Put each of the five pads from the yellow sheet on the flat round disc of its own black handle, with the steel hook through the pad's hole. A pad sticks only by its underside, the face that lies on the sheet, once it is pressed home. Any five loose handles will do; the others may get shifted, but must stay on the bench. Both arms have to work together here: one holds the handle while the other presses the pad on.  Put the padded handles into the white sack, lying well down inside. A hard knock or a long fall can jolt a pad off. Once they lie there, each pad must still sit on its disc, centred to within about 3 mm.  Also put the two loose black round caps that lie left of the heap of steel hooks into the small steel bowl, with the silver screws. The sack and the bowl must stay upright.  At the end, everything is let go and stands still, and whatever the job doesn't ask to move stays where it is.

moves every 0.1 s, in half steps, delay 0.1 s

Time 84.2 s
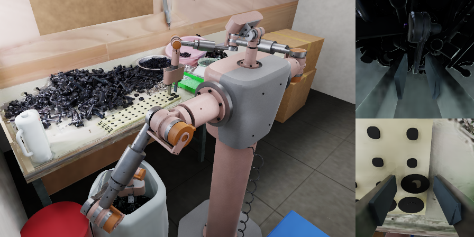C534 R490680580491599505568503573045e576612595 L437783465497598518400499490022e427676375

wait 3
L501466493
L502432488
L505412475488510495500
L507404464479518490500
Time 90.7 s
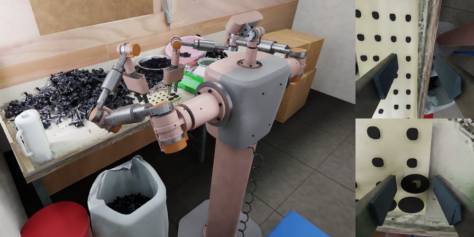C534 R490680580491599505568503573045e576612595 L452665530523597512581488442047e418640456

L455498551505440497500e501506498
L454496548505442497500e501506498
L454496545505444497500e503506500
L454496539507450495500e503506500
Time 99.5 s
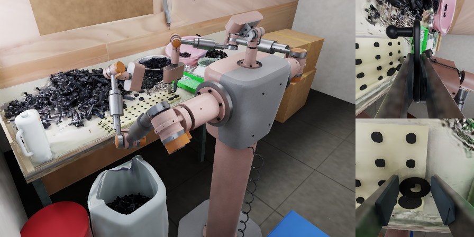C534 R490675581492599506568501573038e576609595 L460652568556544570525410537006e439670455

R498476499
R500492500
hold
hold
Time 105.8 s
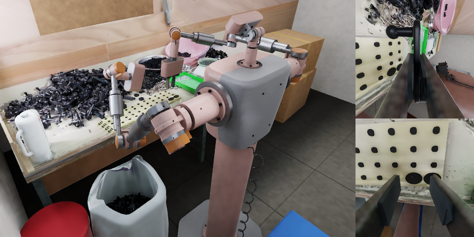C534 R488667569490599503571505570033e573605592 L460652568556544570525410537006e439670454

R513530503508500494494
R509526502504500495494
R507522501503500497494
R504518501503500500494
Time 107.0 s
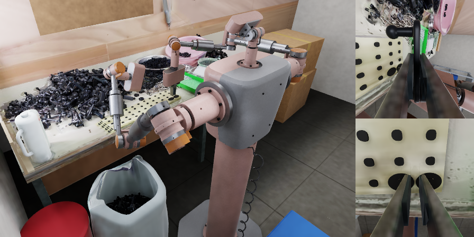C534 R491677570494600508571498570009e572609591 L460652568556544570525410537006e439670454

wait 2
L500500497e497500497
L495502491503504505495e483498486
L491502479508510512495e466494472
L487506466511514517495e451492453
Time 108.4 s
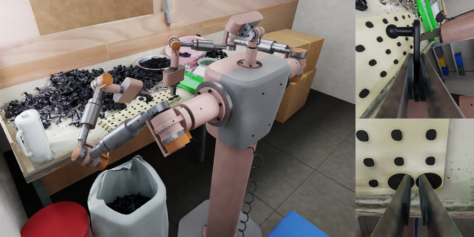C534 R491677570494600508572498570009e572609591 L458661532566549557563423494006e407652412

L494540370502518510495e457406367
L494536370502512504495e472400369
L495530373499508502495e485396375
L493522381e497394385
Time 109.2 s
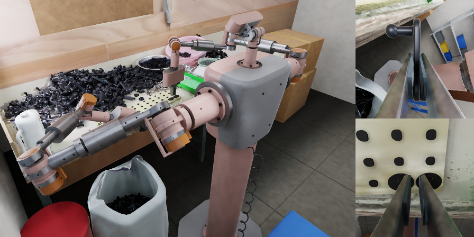C534 R491677570494600508572498570009e572609591 L456670485568549554565426486006e403613367

L488502440498486499495e530426442
L489500454497486500495e527440455
L493498468497490500495e521456468
L495498481498494499495e513476482
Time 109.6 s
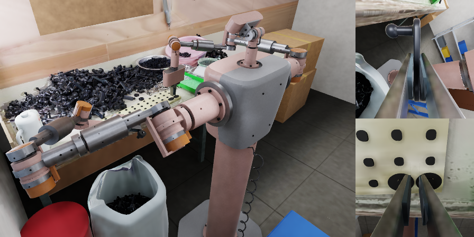C534 R491677570494600508572498570009e572609591 L454670476564550559566425492006e407601357

L496500492e506490492
hold
hold
hold
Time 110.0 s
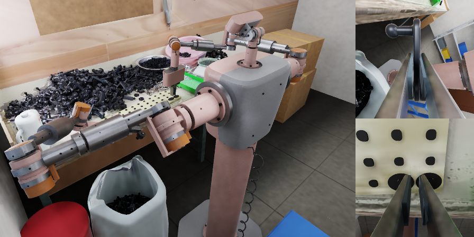C534 R491677570494600508572498570009e572609591 L454670475563550560566425492006e409599356

hold
L501502498500502503495e500500500
L503510497502506504495e497504503
L502524494505510509495e495510506
L503536490506516515495e492516509
L504546485507522519495e491522514
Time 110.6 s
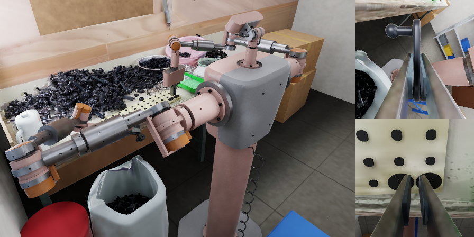C534 R491677570494600508572498570009e572609591 L454674473564552556570430485006e408601357

L503556484509528523495e489528517
L503566481509532526495e486534520
L502576479512536529495e488540521
L502582476515540531495e488546521
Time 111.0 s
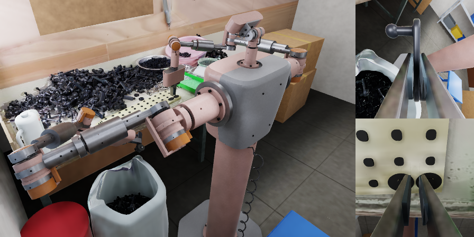C534 R491677570494600508572498570009e572609591 L454690469565562544576451458006e405609361

L499588473515544531495e490550521
L496596473517548533495e491556524
L495600472519550534495e495560522
L493602471519552534495e499564520
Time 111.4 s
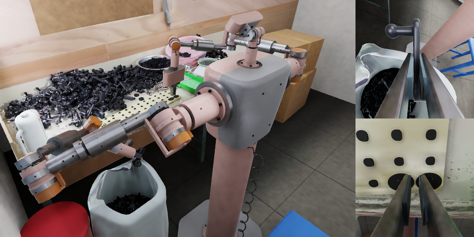C534 R491677570494600508572498570009e572609591 L453707463562572532567474430006e404619365

L492606469519556534495e502570520
L489608470519558534495e506574518
L488606471519558534495e510574516
L486606473517558533495e515576513
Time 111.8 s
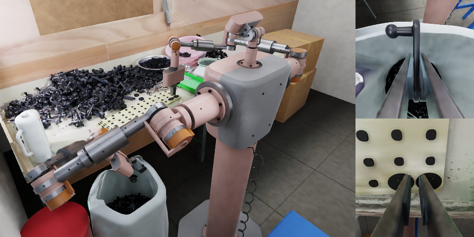C534 R491677570494600508572498570009e572609591 L450730457552583518533500406006e405633369

L486604473515560531495e521578512
L485600474514560530495e525578508
L484596476514560530495e531576503
L484592476512558529495e537574500
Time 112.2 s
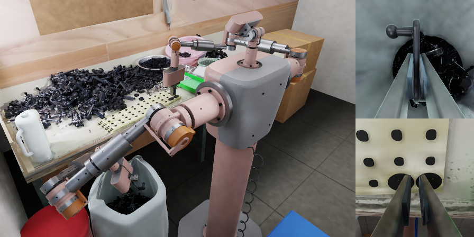C534 R491677570494600508572498570009e572609591 L446751451537592508484514402006e410649370

L485588474508556528495e539570497
L487582476507554526495e542568496
L488574477505552525495e546564492
L489566475503550524495e547560490
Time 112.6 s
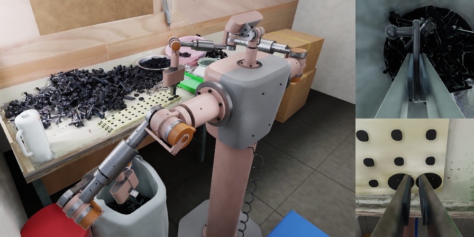C534 R491677570494600508572498570009e572609591 L442768446519598501443512419006e418663370

L491560477502548523495e549554489
L492552478500544521495e549550489
L492544478499540520495e549544489
L495538478497536519495e547540487
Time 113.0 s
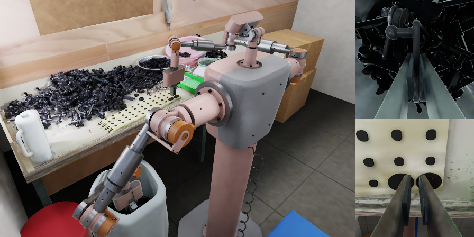C534 R491677570494600508572498570009e572609591 L440779441503600498417501444006e428673367

L497532479496532517495e546536489
L498528480494530516495e542530491
L497522482494526513495e536524491
L497516485497520510495e532520490
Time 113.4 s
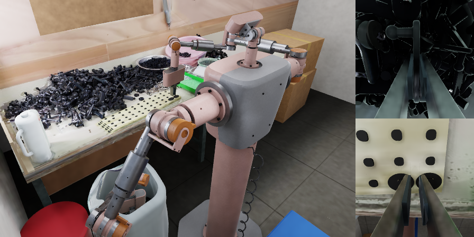C534 R491677570494600508572498570009e572609591 L439785437490599494407489465006e436679365

L498512490498514509495e525514492
L501508493498510506495e518510497
L500504497497506503495e511506499
Le506504500
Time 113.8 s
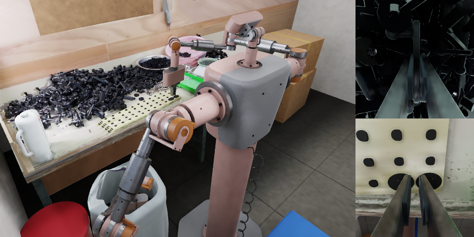C534 R491677570494600508572498570009e572609591 L439787435486599493405485473006e440682364

hold
hold
hold
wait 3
L500500500502500501516
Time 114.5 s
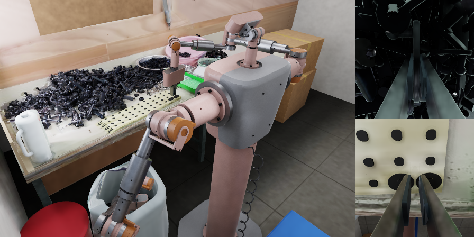C534 R491677570494600508572498570009e572609591 L438787435485599493405484473006e441682364

L500500500502500501516
L500500500500500500505
hold
hold
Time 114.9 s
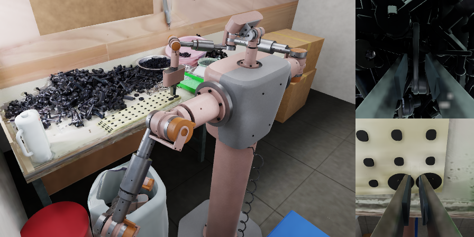C534 R491677570494600508572498570009e572609591 L438787434485599493405484474022e440681363

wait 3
L504466501
L510432503
L512412520500508487500
L510402535499514476500
L503396547500516472500e410440539
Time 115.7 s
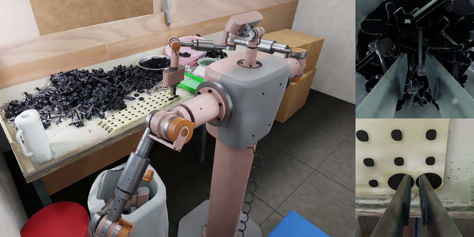C534 R491677570494600508572498570009e572609591 L442768439497600493402496480022e431675366

L504396548499516467500e405430548
L500394550497518469524
L500394550499518470524
L504394545498518475507e440442556
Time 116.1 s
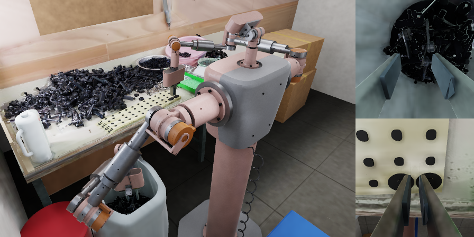C534 R491677570494600508572498570009e572609591 L444749447517598490402517492046e418665375

L504392542495518478500e443444565
L503390531489522488500
L507388526486524498500
L512388520486528507500
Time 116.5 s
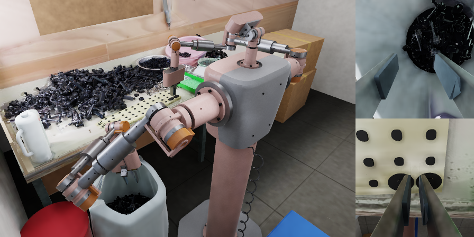C534 R491677570494600508572498570009e572609591 L444726453524595479404526505046e409657389

L511390515486530514500
L512392510484530516500
L512392510481532516500
L512392513481532516500e519506623
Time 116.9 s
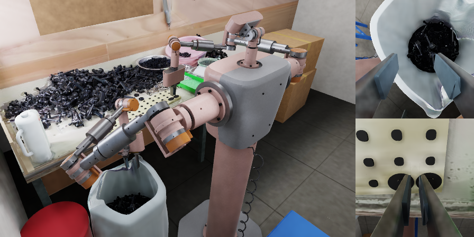C534 R491677570494600508572498570009e572609591 L447704454508592462404518523046e407654411

L512392513484532516500e530510622
L517394511484532516500
L515394510483532514500
L512392510483532514500
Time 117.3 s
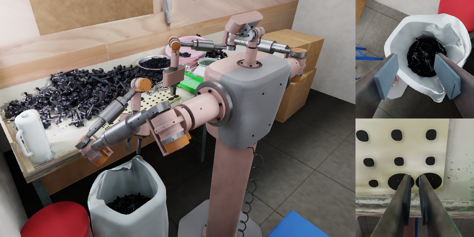C534 R491677570494600508572498570009e572609591 L449681455488586451410511542046e411650435

L512392510481530516500e525436604
L512392510481530516500e531432599
L512392510481532516500
L508438506489518509500
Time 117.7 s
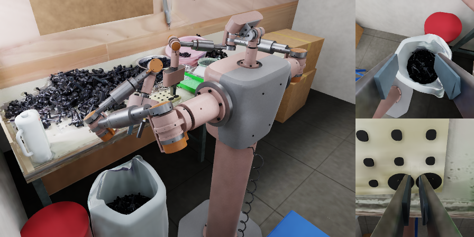C534 R491677570494600508572498570009e572609591 L452659457467576444420508559046e415638453

L502482504497506503500e508492515
Le504510501
hold
hold
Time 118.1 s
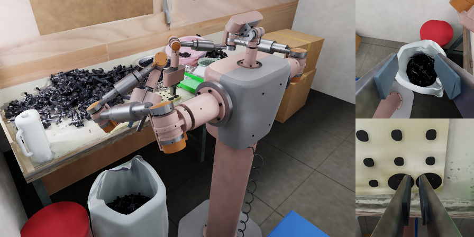C534 R491677570494600508572498570009e572610591 L452656457464575444421508561046e417633458

hold
R499512502500498500500
R500524503502496501500
R502524501
R502520501
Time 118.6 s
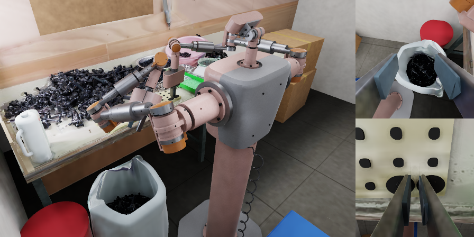C534 R491680570494599509571498571009e572611592 L452656457464575444421508561046e417633458

R500510500
hold
R500502500501500498514
R500502500501500498514
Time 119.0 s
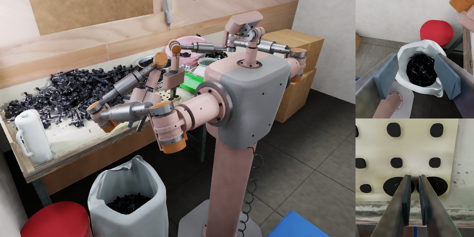C534 R491681570494599509570498571021e573612592 L452656457464575444421508561046e417633458

hold
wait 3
R502494501
R502484501
R499476502
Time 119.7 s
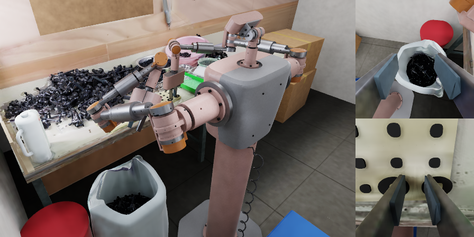C534 R491681570494599509570497571022e572611591 L452656457464575444421508561046e417633458

R498472499
R492480491500500500522
R484488484500500500522
R481492482500500500505
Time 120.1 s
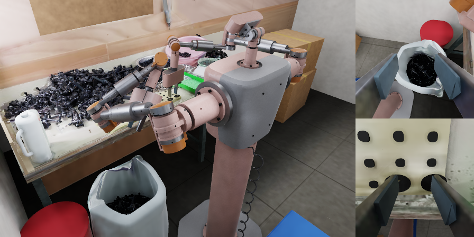C534 R490677569494599510570497571045e571609590 L452656457464575444421508561046e417633458

R484492481
R491494489
R492502491
R492508491
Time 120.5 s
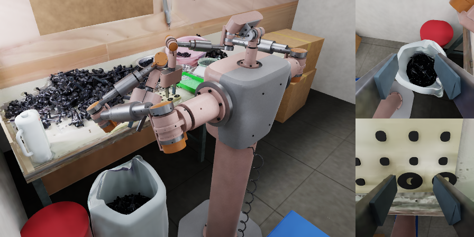C534 R487676565494599509570497571045e568608587 L452656457464575444421508561046e417633458

R494508492
R497508497
R500510500
R500512500
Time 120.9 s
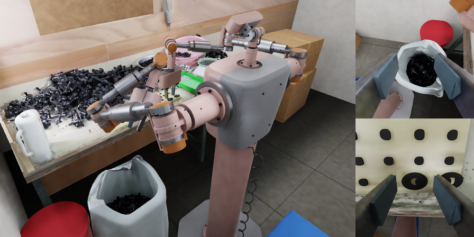C534 R487678565494599509570497571045e567609586 L452656457464575444421508561046e417633458

R500512500
R500508500
hold
hold
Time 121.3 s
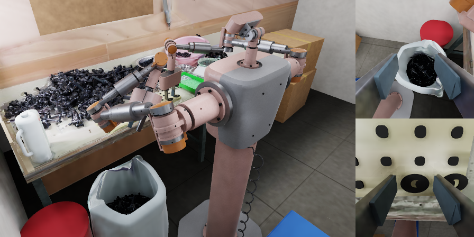C534 R487679565494599509570497571045e567610586 L452656457464575444421508561046e417633458

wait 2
L500502500502498501500e500500500
L502502504503496503500e500500500
L504502508505492504500e502500501
L507504511507486504500e502500501
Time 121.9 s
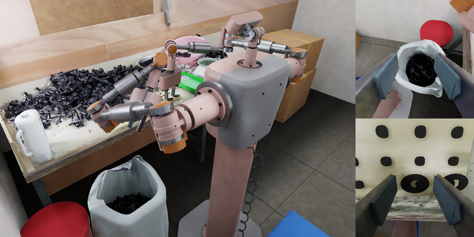C534 R487679565494599509570497571045e567610586 L452657458465575444418504557046e417633458

L508504515510482506500e503500503
L509506518511480509500e503500505
L510506522512476510500e505500507
L512506526514470512500e506500508
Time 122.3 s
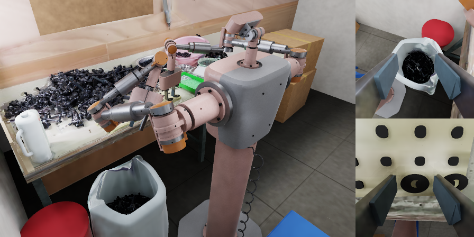C534 R487679565494599509570497571045e567610586 L454658462468577445411495545046e418633459

L514508530517468511500e506498508
L514508533518466513500e506498508
L516508537518462515500e508498509
L516510540520458517500e509498511
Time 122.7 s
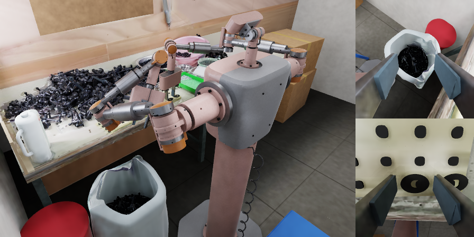C534 R487679565494599509570497571045e567610586 L457660468474581448403481518046e419633461

L515510544520454517500e509500511
L515510547520452517500e509498511
L514510551520450517500e511498512
L513508553521446518500e511498512
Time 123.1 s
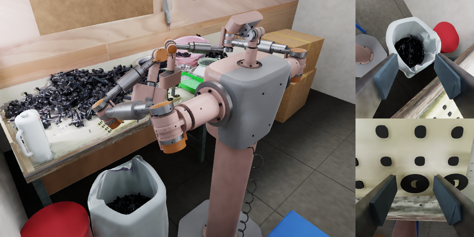C534 R487679565494599509570497571045e567610586 L460662478481586453407468479046e421633463

L512508554521444518500e512498513
L511508559520442520500e512498513
L508508562520440520500e514496514
L507508563520438517500e512498513
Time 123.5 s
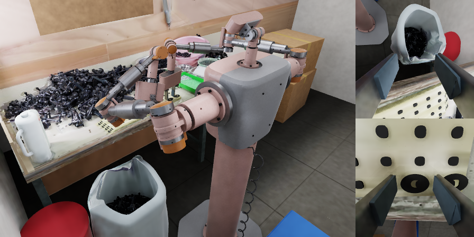C534 R487679565494599509570497571045e567610586 L462664491487591460433463436046e424632466

L506506565520436517500e512498513
L502506567519436518500e514496514
L499504567519434518500e514496514
L497504568520432517500e514498514
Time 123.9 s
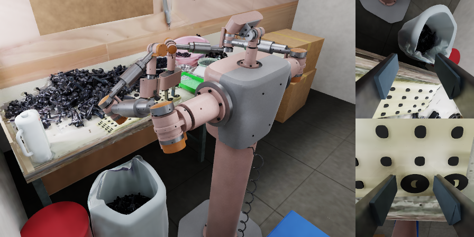C534 R487679565494599509570497571045e567610586 L463665505492595469478468408046e427632469

L495504569520432517500e514498514
L490504568518432515500e516496516
L489502566518432515500e514496514
L487502565517432514500e517496514
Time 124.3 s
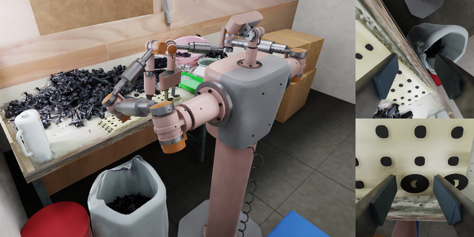C534 R487679565494599509570497571045e567610586 L461666519494598479532482407046e430631472

L484502565518432513500e517496514
L480500564518432513500e515496513
L478500560517434511500e517496514
L477500559517434511500e517496514
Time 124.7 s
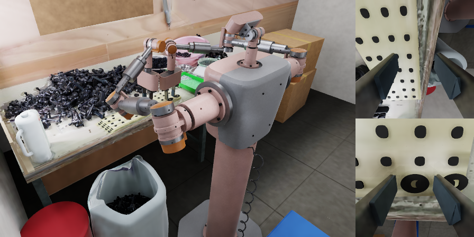C534 R487679565494599509570497571045e567610586 L456666534492599490580500440046e434630475

L474500556517434511500e515496513
L473498553516436509500e515496513
L472498549516438509500e515496513
L471498546516440509500e515496513
